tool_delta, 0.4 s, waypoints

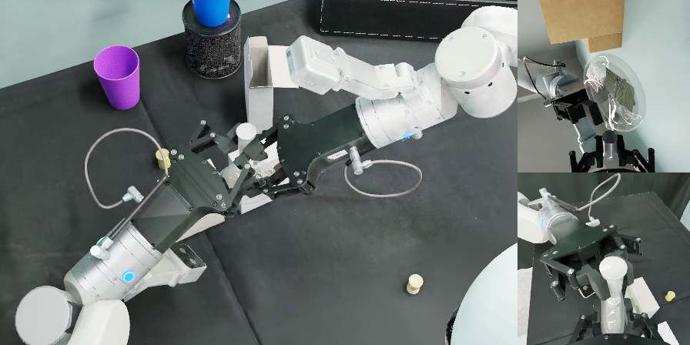R -6 745 466, -86 50 -13, -15 1 99, 28. L -16 680 460, 71 -34 61, -65 0 76, 16. Camera 961, 0 85 53, 100 0 0

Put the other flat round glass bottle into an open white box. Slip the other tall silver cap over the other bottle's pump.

R503500499500501500472 L502502498500500500484
